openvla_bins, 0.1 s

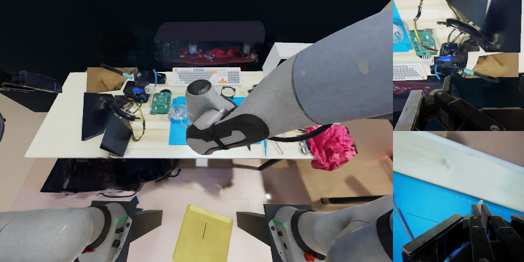R 21 41 709, 4 48 87, -95 29 -12, 9. L -418 -116 405, 2 -6 100, -100 -2 2, 88. Camera 704, -2 -44 -90

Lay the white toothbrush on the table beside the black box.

117 127 124 129 126 127 0 128 128 128 128 128 128 255
